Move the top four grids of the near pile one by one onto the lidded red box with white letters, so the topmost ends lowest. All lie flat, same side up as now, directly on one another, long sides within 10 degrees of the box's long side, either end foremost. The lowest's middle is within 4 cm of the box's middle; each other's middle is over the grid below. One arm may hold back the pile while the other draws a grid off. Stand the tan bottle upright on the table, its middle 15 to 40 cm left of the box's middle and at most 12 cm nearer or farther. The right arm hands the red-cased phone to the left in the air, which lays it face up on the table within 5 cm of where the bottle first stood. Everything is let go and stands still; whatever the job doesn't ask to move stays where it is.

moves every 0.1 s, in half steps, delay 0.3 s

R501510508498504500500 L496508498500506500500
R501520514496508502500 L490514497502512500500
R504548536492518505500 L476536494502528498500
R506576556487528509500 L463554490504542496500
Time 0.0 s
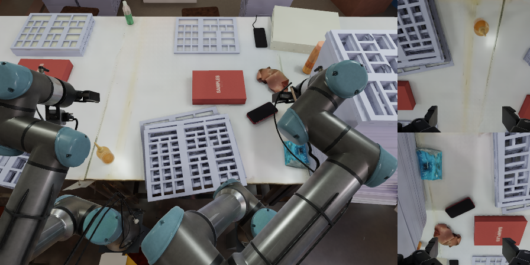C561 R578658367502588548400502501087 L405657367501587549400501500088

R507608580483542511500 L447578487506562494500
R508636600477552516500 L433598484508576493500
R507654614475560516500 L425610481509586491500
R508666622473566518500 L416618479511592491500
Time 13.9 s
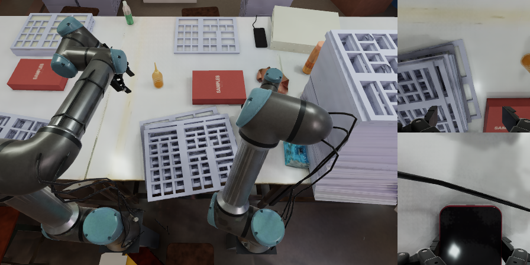C561 R582766421500600500449501586079 L430692412543590500501500600088

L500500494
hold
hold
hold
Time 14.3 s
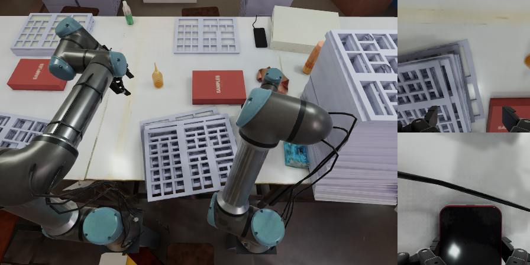C561 R582766421501600500449501586079 L431691408542591500501500600088

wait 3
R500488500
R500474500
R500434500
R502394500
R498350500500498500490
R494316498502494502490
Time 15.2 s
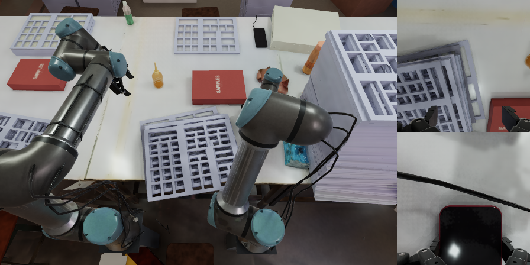C561 R582765421500600499449501586079 L431691408542591500500500600088

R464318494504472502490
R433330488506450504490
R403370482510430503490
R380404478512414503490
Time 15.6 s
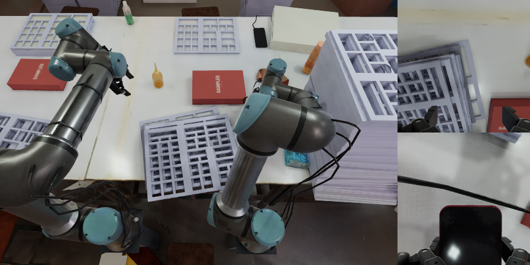C561 R582750421500600500449501586079 L431691408542591500500500600088

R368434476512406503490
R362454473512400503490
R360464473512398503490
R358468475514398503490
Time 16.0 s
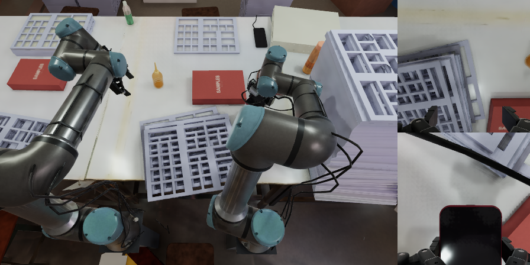C561 R572733420499600503429497570080 L431691408542591500501500600088

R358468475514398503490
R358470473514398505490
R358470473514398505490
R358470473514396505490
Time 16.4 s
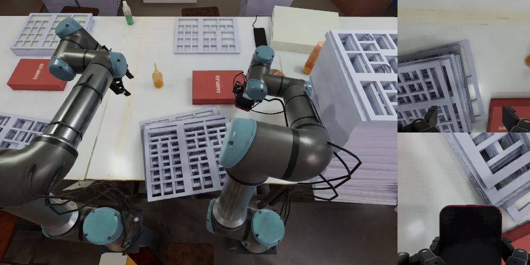C561 R556728417495600507406493535080 L431691408542591500501500600088

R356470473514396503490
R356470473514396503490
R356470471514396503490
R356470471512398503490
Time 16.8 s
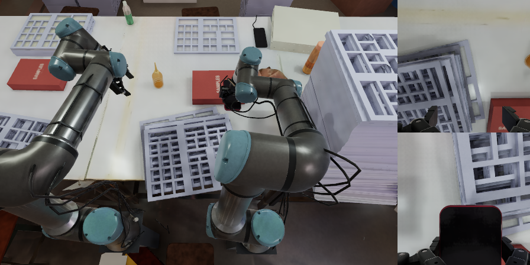C561 R539724414490599510401490492080 L431691408542591500501500600088

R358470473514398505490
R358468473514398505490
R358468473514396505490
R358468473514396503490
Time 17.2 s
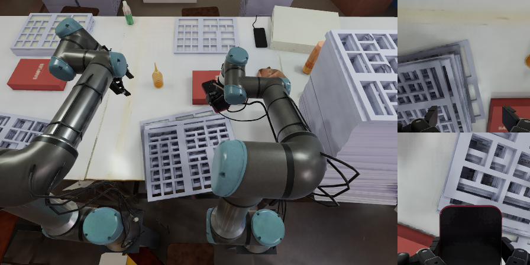C561 R521721411484598509413491451080 L431691408542591500501500600088

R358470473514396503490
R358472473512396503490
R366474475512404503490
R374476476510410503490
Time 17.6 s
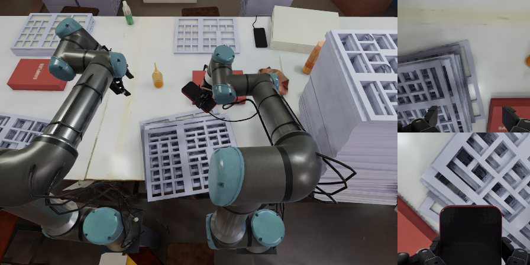C561 R505717408479597507442493419080 L431691408542591500501500600088

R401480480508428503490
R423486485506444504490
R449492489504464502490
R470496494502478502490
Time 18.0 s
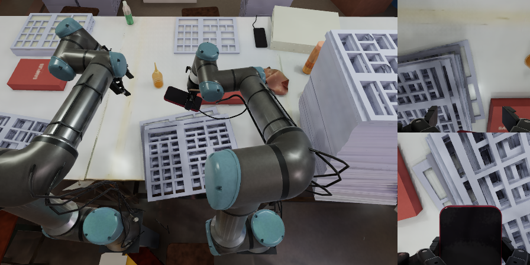C561 R488714405475597503479498402080 L431691408542591500501500600088

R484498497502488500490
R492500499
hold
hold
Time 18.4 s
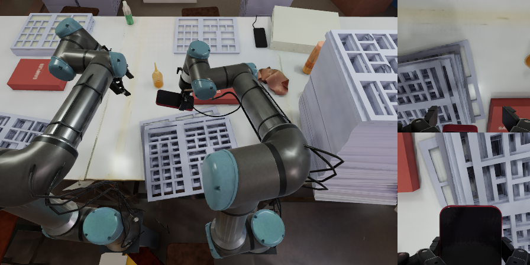C561 R481712403474597500497500400080 L431691408542591500501500600088

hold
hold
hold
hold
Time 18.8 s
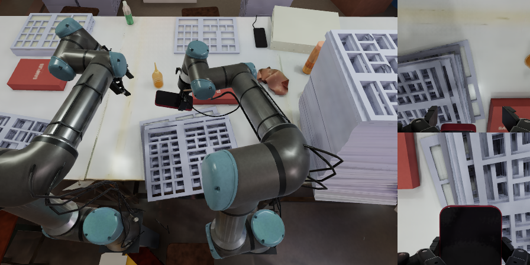C561 R480712403474597500499500400079 L431691408542591500501500600088

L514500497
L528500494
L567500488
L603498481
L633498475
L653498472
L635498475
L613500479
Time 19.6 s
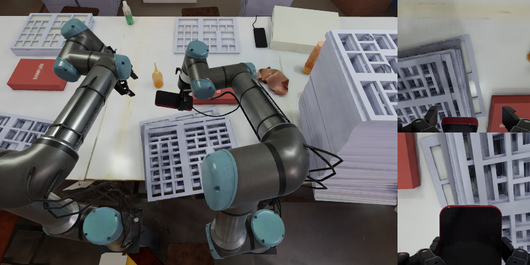C561 R480712403474597500499500400079 L437691407542591500501500600088

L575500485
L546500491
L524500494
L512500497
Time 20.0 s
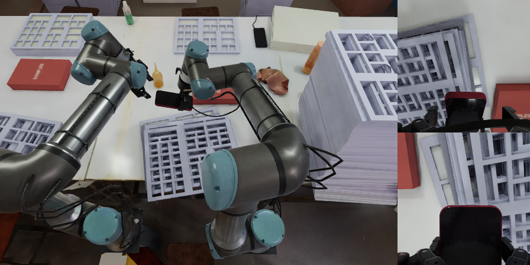C561 R480712403474597500499500400079 L453690404542591500501500600088

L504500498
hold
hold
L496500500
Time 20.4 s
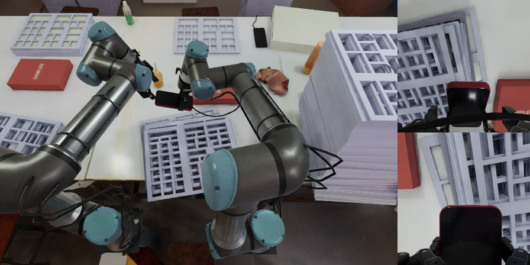C561 R480712403474597500499500400079 L458690403542591500501500600088

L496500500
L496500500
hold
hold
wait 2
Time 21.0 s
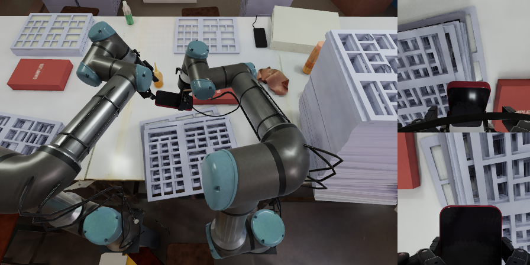C561 R480712403474597500499500400079 L458690403542591500500500600088

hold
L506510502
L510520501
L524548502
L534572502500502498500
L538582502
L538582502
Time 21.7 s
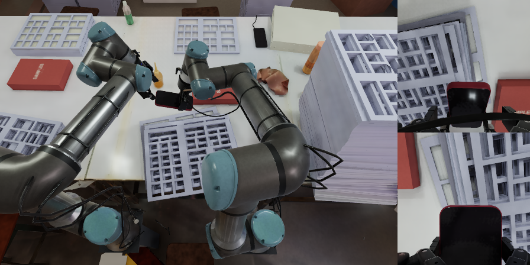C561 R480712403474597500499500400079 L458691403542591500501500600088

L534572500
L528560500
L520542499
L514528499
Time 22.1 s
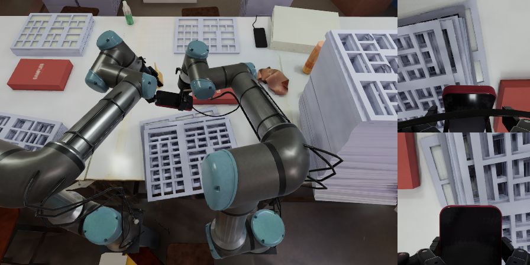C561 R480712403474597500499500400079 L462700403543591500501500600088

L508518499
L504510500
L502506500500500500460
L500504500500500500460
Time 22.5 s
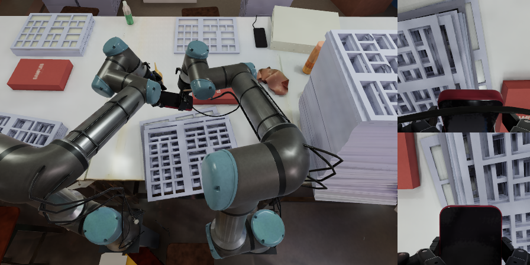C561 R480712403474597500499500400079 L465705403543590500501500600088

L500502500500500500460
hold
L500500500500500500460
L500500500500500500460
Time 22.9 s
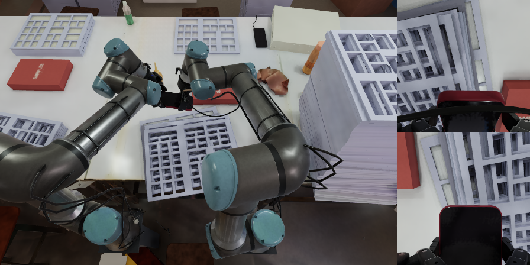C561 R480712403474597500499500400079 L465706403543590500501500600083

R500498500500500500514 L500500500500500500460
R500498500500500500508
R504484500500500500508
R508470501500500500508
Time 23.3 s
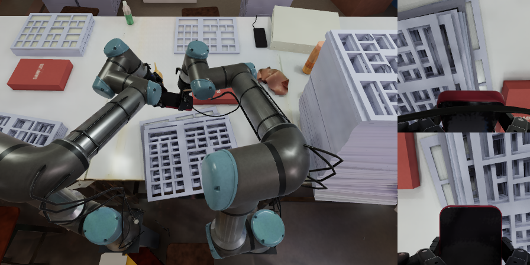C561 R480712403474597500499500400079 L465706403543590500501500600079

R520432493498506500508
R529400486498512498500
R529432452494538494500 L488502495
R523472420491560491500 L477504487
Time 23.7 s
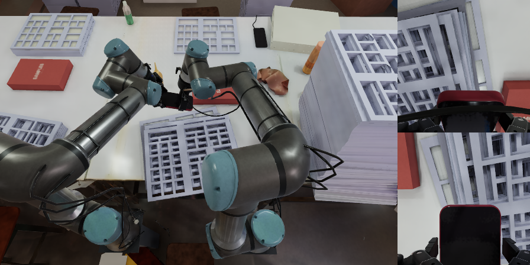C561 R481711403474597500499500400087 L465706403543590500501500600079

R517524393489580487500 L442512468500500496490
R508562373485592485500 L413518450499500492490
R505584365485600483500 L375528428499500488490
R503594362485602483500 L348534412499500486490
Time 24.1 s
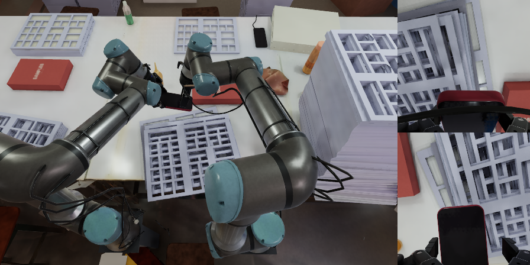C561 R484703398476597501486498401087 L464707402543590499501500600079

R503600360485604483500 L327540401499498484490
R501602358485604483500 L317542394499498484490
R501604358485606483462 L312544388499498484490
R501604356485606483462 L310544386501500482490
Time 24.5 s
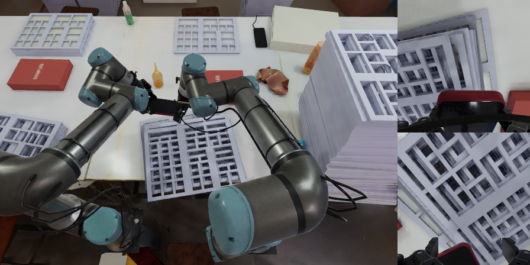C561 R485711383484599503449494414087 L451710395546589499501500600079

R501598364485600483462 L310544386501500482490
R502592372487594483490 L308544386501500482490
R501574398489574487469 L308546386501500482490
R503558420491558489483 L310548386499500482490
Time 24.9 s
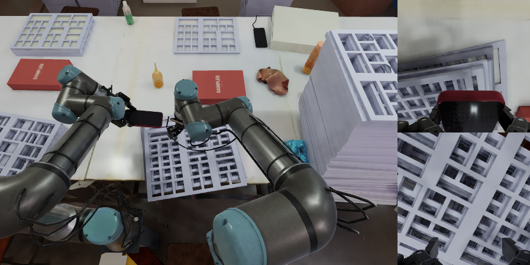C561 R484723366492600502417494445084 L428715382552585499501501600079

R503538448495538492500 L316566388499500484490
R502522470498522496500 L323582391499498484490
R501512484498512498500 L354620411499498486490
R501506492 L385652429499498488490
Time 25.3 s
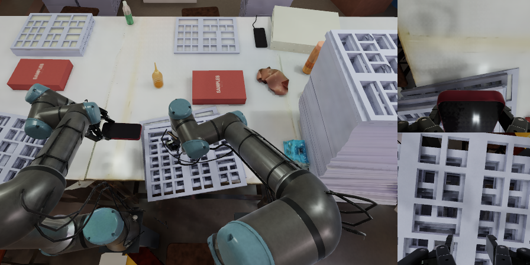C561 R485732353498600499403497476049 L405721369558582499501501600079

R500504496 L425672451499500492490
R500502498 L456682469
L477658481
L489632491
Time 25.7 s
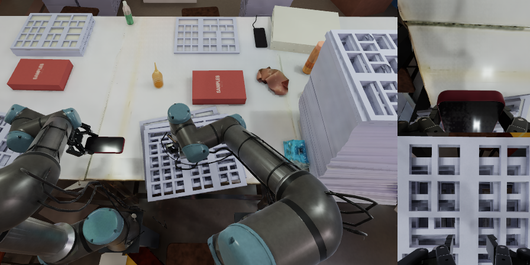C561 R485734350499600498402498483049 L386734358563578499501501600079

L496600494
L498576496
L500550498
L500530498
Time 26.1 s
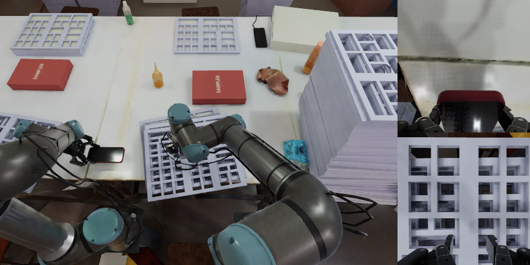C561 R485734350499600498401498483049 L382753356564577499501501600079

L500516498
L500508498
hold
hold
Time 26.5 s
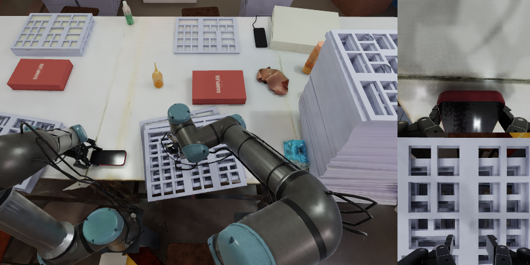C561 R485735350499600497401498483049 L382760355564577498501501600079

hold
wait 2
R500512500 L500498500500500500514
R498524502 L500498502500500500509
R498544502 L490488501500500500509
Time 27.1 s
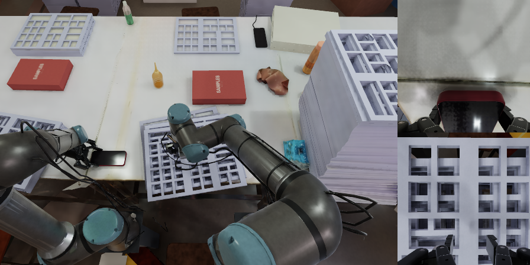C561 R485735350499600497401498483049 L382761355564577499501501600079

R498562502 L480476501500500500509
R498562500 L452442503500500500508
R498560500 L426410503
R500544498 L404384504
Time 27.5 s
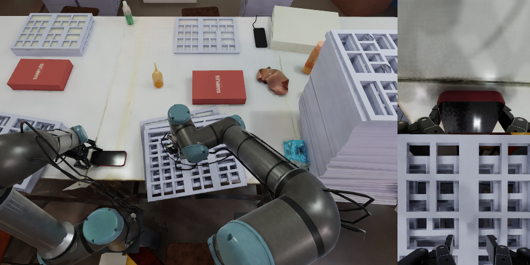C561 R484737350499600498401498483049 L382761355564577498501501600084

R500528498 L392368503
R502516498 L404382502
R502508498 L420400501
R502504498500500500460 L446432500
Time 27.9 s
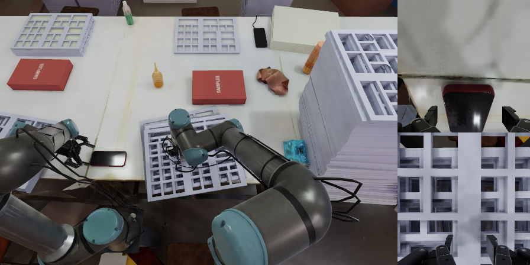C561 R484743351499600498401498483049 L374752355564577498501502600088

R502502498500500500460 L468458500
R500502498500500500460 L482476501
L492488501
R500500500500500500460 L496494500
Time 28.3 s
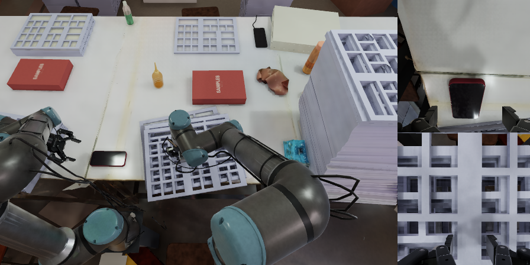C561 R484745350499600498401498483049 L364740356564577498501502600088

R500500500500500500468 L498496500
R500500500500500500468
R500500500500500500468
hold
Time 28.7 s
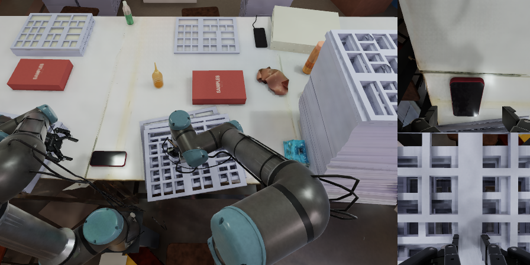C561 R484745350499600498401498483032 L363738355564577498501502600088

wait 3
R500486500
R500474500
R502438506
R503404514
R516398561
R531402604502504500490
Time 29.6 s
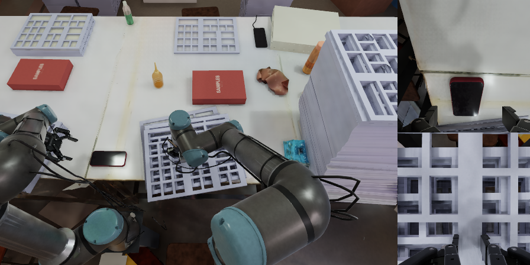C561 R484744350499600497401498483032 L363738356564577498501501600088

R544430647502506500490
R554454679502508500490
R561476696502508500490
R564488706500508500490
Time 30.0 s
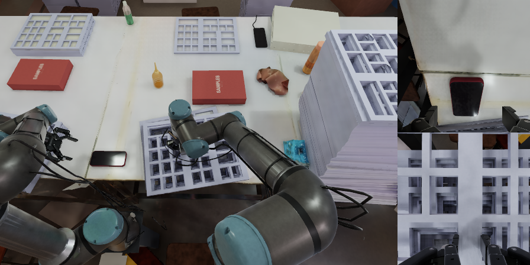C561 R486733356499600498401498483032 L363738356564577498501501600088

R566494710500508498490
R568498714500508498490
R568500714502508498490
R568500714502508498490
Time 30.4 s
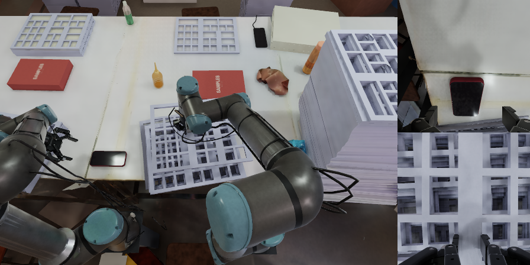C561 R492729378499600498401498486032 L363738356564577498501501600088

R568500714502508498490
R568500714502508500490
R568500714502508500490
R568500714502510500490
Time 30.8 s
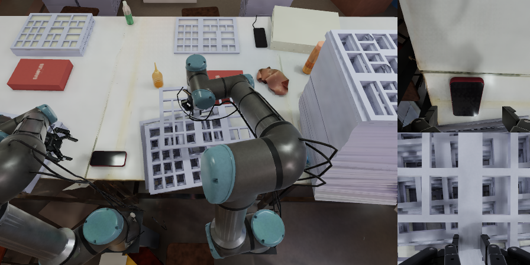C561 R499729404499600499401499490032 L363738356564577498501501600088

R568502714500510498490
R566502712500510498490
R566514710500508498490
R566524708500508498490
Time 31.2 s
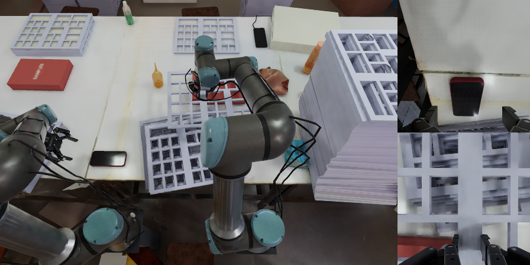C561 R507729429499600499400499493032 L363738356564577498501501600088

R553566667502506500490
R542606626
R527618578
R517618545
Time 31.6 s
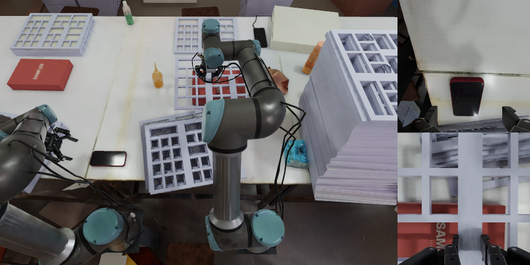C561 R514730455500600499400500497032 L363738356564577498501501600088

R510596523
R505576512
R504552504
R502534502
